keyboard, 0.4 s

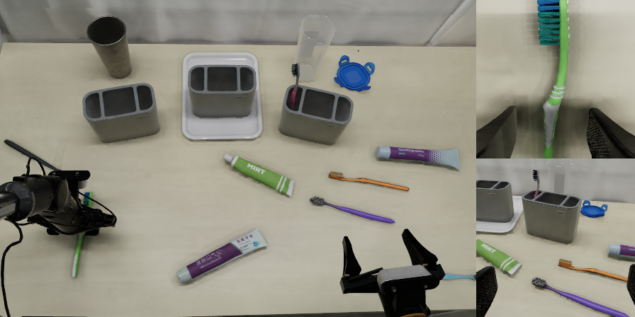R 273 690 171, -11 29 95, 99 -4 12, 99. L -288 864 235, 0 100 0, 100 0 -2, 50. Camera 879, 4 90 42, 100 -5 0

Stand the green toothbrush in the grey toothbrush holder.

L> a1 x41
